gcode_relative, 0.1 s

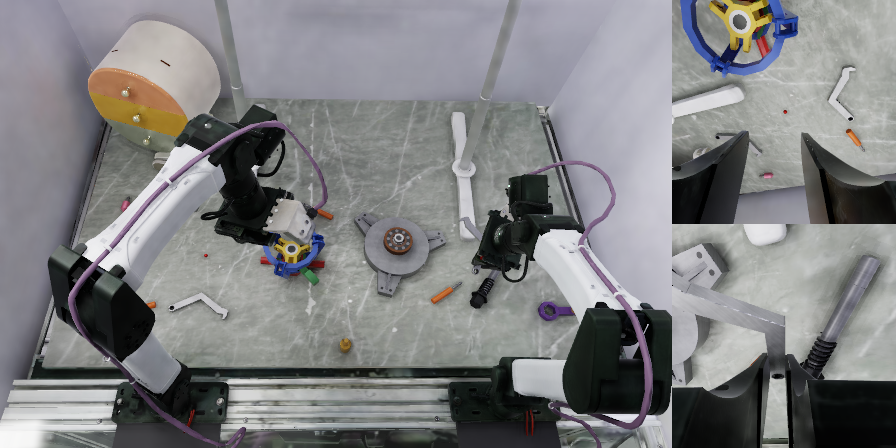R 263 -287 77, 42 6 -91, -30 -93 -20, 13. L 256 164 206, -1 -21 -98, -93 36 -6, 44. Camera -175 42 954, 51 -4 -86, -1 -100 4

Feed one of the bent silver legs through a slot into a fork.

T1 G91 G1 X-1.4 Y13.8 Z3.3 A0.0 B-2.9 C0.5 S0.0
T2 G91 G1 X0.3 Y-6.2 Z3.3 A-1.7 B0.6 C2.0 S45.3
